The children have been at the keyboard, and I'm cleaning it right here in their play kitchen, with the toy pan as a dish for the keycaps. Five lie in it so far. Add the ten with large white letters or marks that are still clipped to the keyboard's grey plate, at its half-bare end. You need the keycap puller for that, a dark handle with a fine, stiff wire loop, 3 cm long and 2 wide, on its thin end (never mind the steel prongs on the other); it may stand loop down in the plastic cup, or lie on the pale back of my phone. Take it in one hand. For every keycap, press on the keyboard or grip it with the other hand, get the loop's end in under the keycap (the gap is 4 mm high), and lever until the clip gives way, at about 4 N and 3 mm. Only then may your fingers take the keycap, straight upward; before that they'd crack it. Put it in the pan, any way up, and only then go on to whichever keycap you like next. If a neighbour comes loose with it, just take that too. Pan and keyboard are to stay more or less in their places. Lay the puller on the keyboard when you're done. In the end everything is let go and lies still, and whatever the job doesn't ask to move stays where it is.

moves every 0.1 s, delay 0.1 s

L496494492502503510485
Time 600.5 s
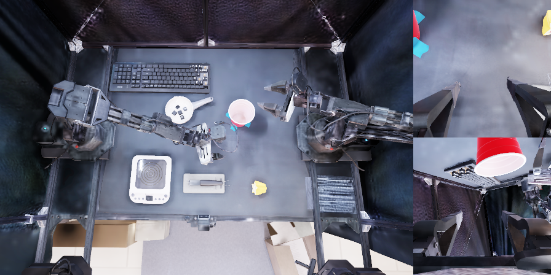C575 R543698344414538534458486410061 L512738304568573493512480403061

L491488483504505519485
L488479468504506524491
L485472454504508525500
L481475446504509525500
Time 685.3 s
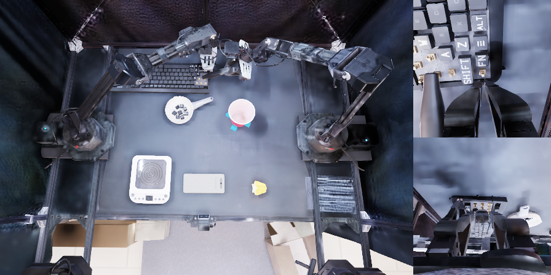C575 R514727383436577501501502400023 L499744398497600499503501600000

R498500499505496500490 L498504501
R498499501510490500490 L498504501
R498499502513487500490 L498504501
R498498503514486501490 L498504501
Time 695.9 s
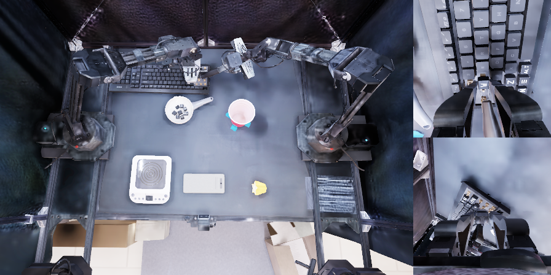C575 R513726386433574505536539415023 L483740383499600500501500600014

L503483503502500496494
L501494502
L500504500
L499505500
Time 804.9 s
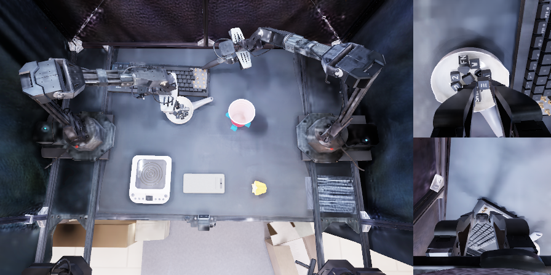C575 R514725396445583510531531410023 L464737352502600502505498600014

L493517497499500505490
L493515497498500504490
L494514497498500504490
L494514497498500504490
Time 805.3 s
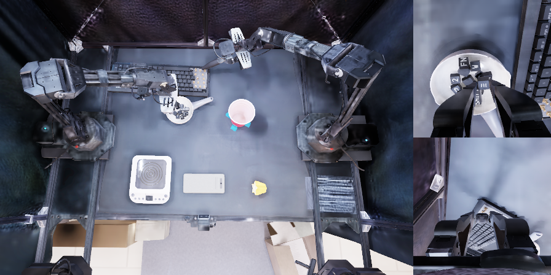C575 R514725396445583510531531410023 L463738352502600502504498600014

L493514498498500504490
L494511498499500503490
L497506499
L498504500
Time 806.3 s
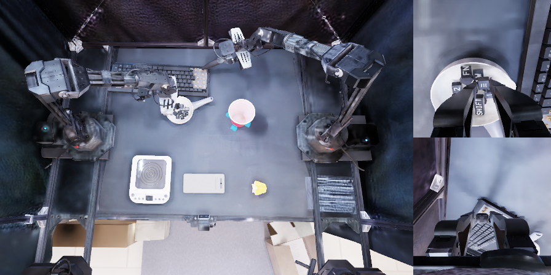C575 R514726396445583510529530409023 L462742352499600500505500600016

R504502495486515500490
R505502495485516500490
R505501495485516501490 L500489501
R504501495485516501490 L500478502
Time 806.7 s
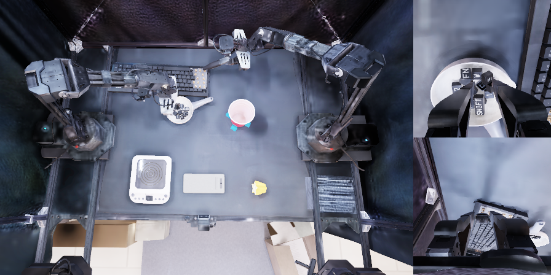C575 R515726394447585506512515402023 L462742352499600500505500600021

R503499497490508502490 L506466513
R502497500495501503490 L513458525
R503495503498497505490 L517474537501500497479
R502494504499496506490 L519493543501499497479
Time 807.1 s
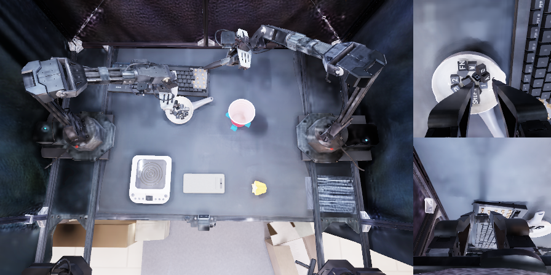C575 R517725393445583501504504400023 L463733357497600500506500600010

R501492503500498504490 L516511533501499498490
R500490501501500503490 L511518522
R496490497501502500490 L509515511
R493489496500504498490 L506511507
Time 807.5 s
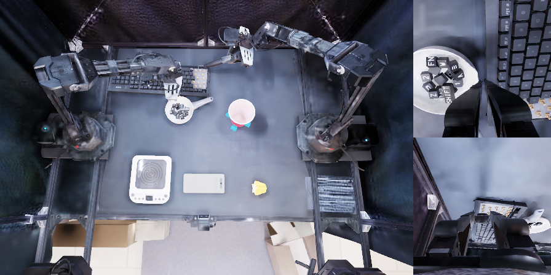C575 R518723395442582501504504400023 L466739364497600500505500600000

R490489493500506497490 L505505506
R486487492501505497490 L503503505
R484487494502504497490 L502501504
R484490497502504497490 L501499503
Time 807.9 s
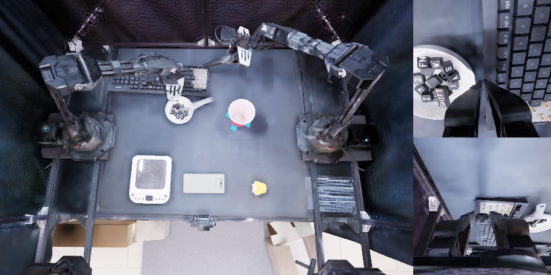C575 R516722393447585504496502400023 L467741365498600500505500600000

R487495499501502499490 L501498503
R490501500 L500498503
R493505500 L500498503
R494506499 L500498503
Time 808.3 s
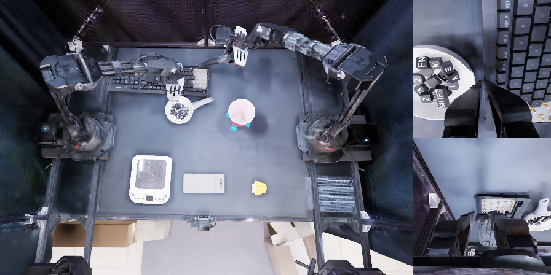C575 R513721393449586506493503400023 L467741365498600500505500600000

R495504499 L501498502
R495503498 L501498501
R496503497 L502498501
R496503497 L502498501
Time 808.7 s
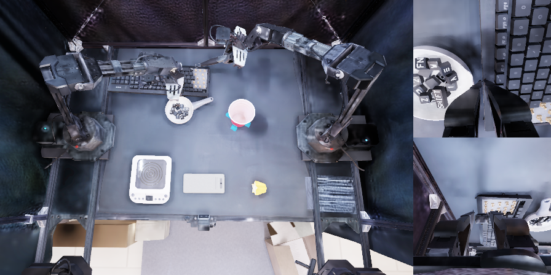C575 R513722393448585507492503400023 L467741365498600500505500600000

R496503497 L501498501
R496503497 L501498501
R497502498 L502498501
R497500498
L501498501
L501499500
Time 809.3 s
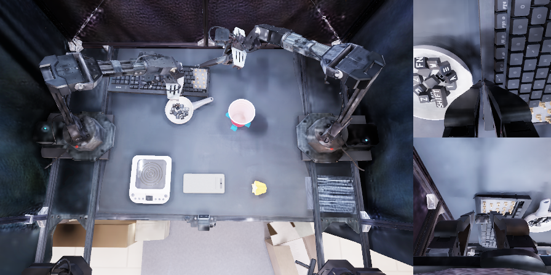C575 R512722393448585506493503400023 L467741366499600500505500600000

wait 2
R498499499500501500490 L500502502
R496499497499503500490 L499504503499500501500
R497503499499502500490 L499507502
R499506502 L498512501
R500508503500499500490 L498510499
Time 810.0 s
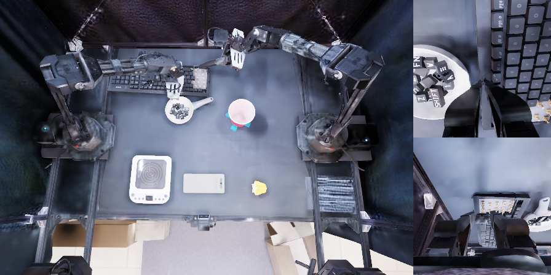C575 R511723392448586506492502400023 L468741367499600500505500600000

R501508504 L498508498
R501508504500499500490 L497507498
R502507504 L497507498
R502504503 L497506498
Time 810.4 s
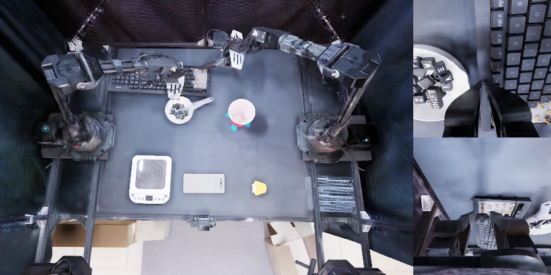C575 R510726392448585505495503400023 L468742367499600500505500600000

R502502503 L497506498
R502502503 L497505498
R502501503 L498503498
R502501502 L498503498
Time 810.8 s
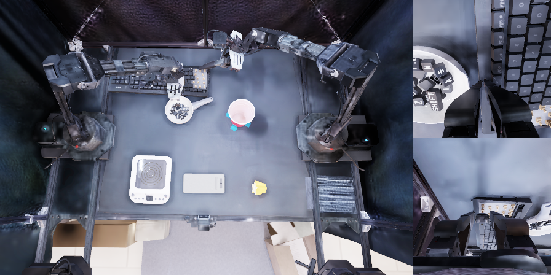C575 R510726392448585505495503400023 L468743367499600500505500600000

R502500502 L497503499
R502500502 L498502499
R502501501 L499502499
R502501501 L498502499
L498502499
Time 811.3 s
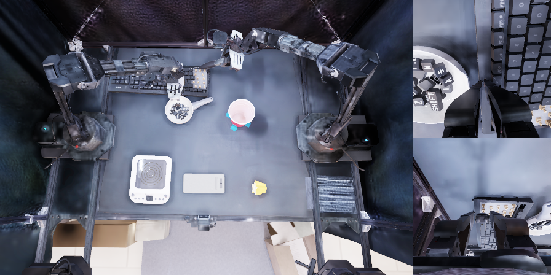C575 R511726393448585505494503400023 L468743367499600500505500600000

hold
L498501500
L498501500
L499501499
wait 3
R500500499499499500490
R500500498
R498500498499501499490
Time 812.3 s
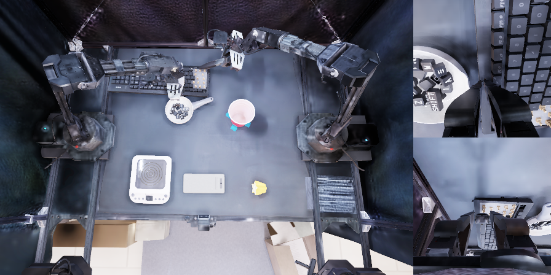C575 R511726393448585505494502400023 L468743367499600500505500600000

R495500497500503499490
R494500497
R494499498
R495499494494508501490
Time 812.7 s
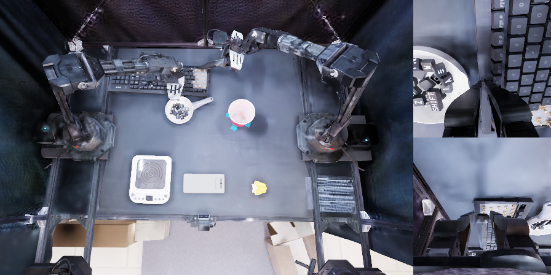C575 R511727392449586506491501400023 L468743367499600500505500600000

R495499491487516502490
R495499490482520503490
R496498490481521503490
R496497490480523503490
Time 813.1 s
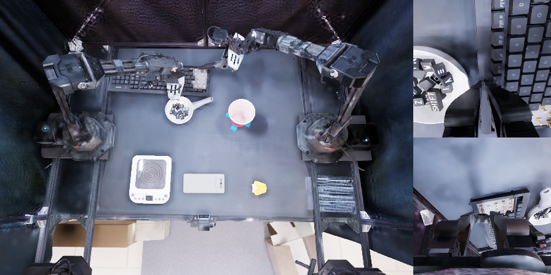C575 R510727390448586502473486405023 L468743367499600500505500600000

R496497491479523503490
R496497495487515502490
R498499497494506501490
hold
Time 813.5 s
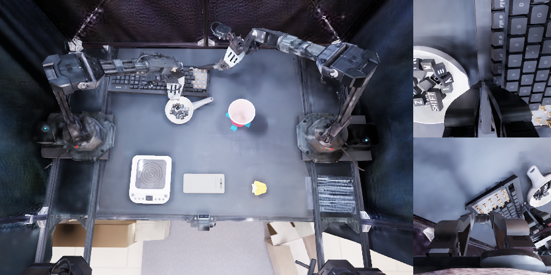C575 R509726388446584498452467418023 L468743367499600500505500600000

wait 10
L501494501501500500500
L503487502501500498500
L504481502502500496500
L507473504503500494500
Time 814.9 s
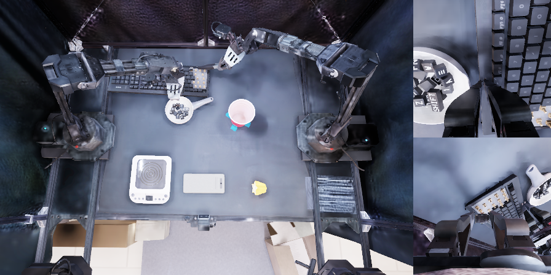C575 R509726388446584497452466419023 L467743367498600500505500600000

L511469514503500495524
L515471524501501498524
L521474541500501500517
L524480551499500502500
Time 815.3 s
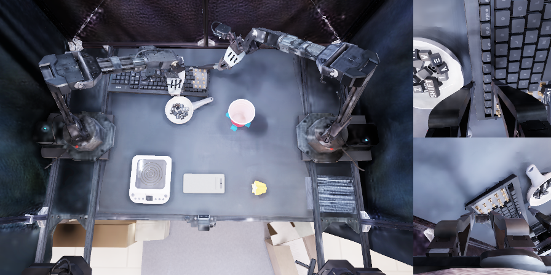C575 R509726388446584497452466419023 L470736371500600501506500600022

L524487553
L525491552
L521497543502500497500
L517502533502500497500
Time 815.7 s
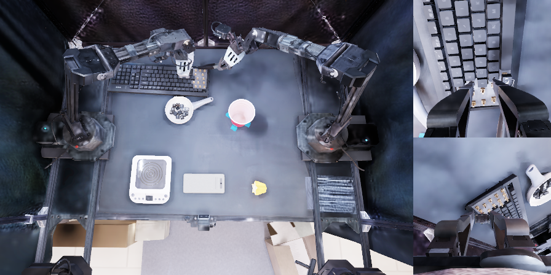C575 R509726388446584497452466419023 L477736387496600498506502600023

L512500520502500497500
L509498510
L507494505502500497500
L507491505502500497500
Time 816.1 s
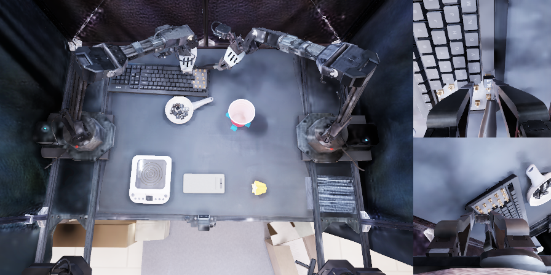C575 R509726388446584497452466419023 L479739393496600498506502600023

L506491504502500497500
L505491504
L505491504
L505491504
L505491503
L503492503
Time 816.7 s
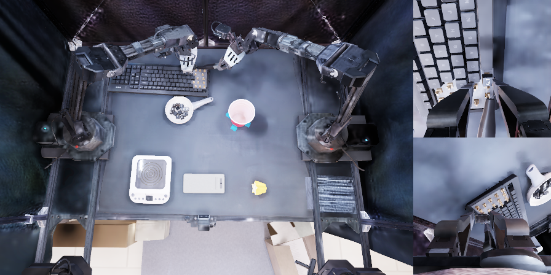C575 R509726388446584497452466419023 L480739393498600499506501600023

L503492502
L502494501
L502495501
L500495501
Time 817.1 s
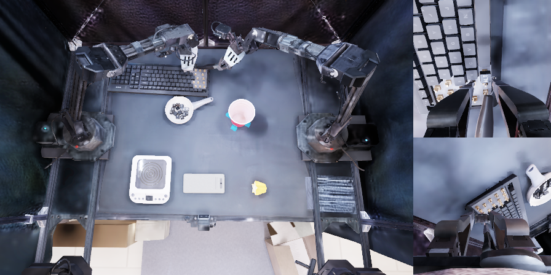C575 R509726388446584497452466419023 L480739394498600499506501600023

L500496501
L500497500
hold
hold
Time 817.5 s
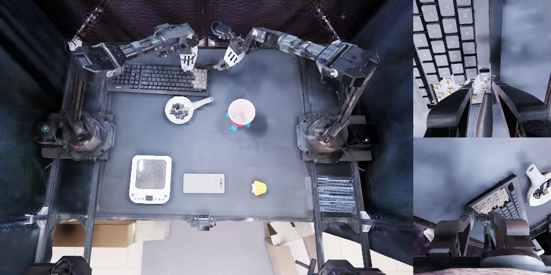C575 R509726388446584497452466419023 L480737394499600500506500600023

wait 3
L500502501
L499504502
L499507502500499501500
L499509502
L498511501
L498512501498499502500
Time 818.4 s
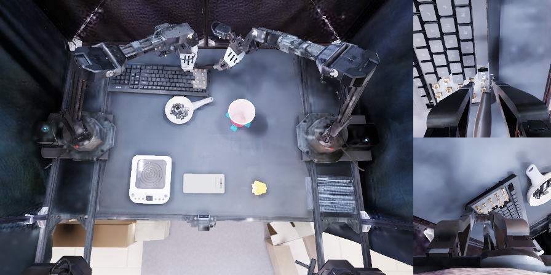C575 R509726388446584497452466419023 L481737395500600501506499600023

L497513500498499502500
L497512500
L498511499
L497511499
L498511499
L498511499
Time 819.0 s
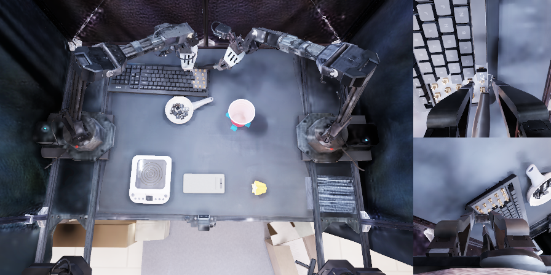C575 R509726388446584497452466419023 L481738395500600500506500600023

L498509499
L499506500
L499502500
hold
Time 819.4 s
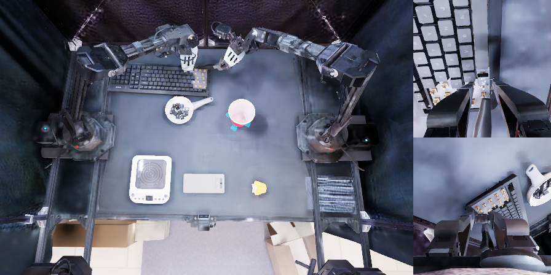C575 R509726388446584497452466419023 L480740395498600499506501600023

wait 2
L500502500
L499503500
L499503500
L498503500
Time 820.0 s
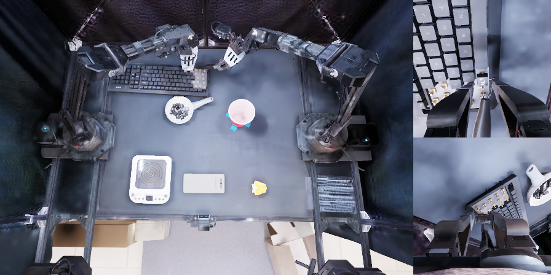C575 R509726388446584497452466419023 L480740395499600500506500600023

L498503499499500502485
L498502499499500502485
L499501499500500501491
L499501501500500500494
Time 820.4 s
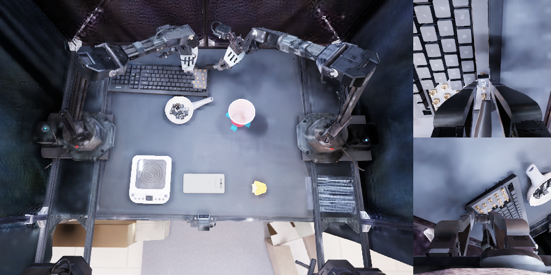C575 R509726388446584497452466419023 L480741395498600499505501600014

L499501500500500500495
L499501500500500501495
L501488502502500498490
L503474503504500496490
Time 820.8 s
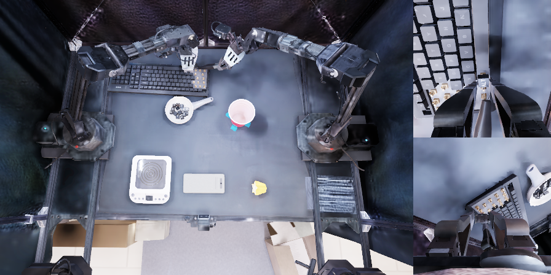C575 R509726388446584497452466419023 L480741395498600499505501600014

L503476503503500496490
L503479502503500497490
L502486501
L502486501
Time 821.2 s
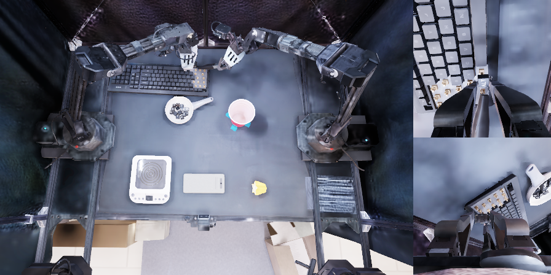C575 R509726388446584497452466419023 L480738395499600501505499600014

L503486500
L503487500
L502490500
L502494500
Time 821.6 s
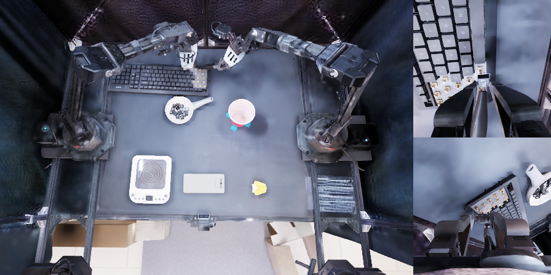C575 R509726388446584497452466419023 L481736396500600502505498600014

L501497499
L501498499
hold
hold
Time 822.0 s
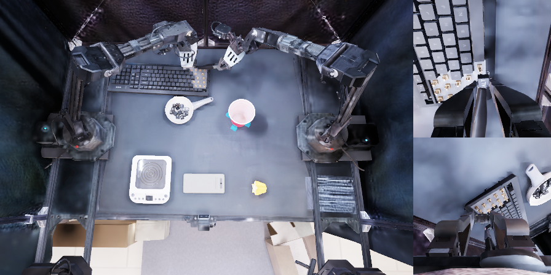C575 R509726388446584497452466419023 L481735396501600502505498600014

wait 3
L498494489
L495487478499501501490
L492486461
L491489449
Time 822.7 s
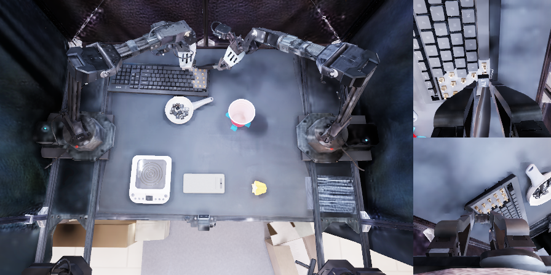C575 R509726388446584497452466419023 L479731392501600502504498600014

L489496441498501502490
L487500439498501502490
L486507440498502502490
L486512441
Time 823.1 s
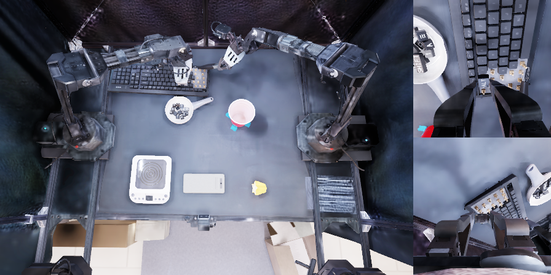C575 R509726388446584497452466419023 L476728373500600501505499600014

L487523449
L488529457
L491532473
L493530484
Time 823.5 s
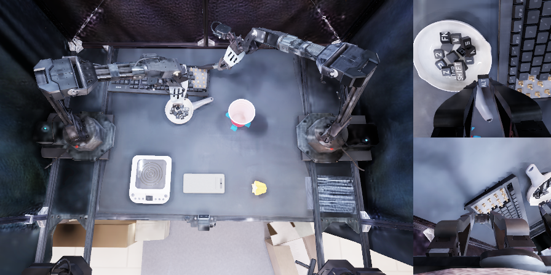C575 R509726388446584497452466419023 L473733357501600501506499600014

L495524492
L495522495499500503490
L495519496499500504490
L495517496499500504490
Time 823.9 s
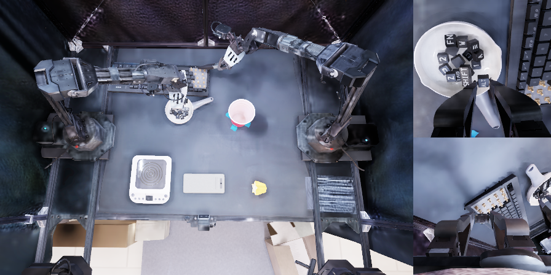C575 R509726388446584497452466419023 L472737355502600501506499600014

L495515495499501504490
L494515496499501504490
L494515496499501505490
L494514496499501504490
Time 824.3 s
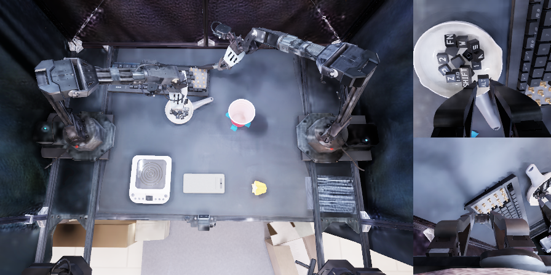C575 R509726388446584497452466419023 L472738355502600501506498600014

L496510496499501503490
L497506498
L499504499
hold
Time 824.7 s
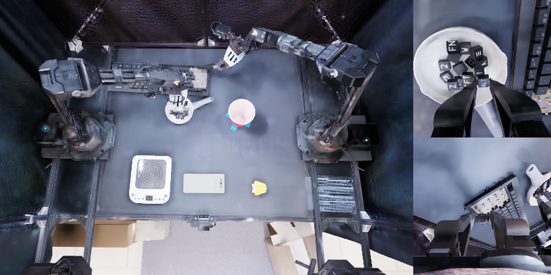C575 R509726388446584497452466419023 L471741354499600501506499600014

hold
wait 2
R503500503503496500490 L500500500500500500514
R505500504505492500490 L500499500500500500508
R507499507508487501490 L499487500500500500505
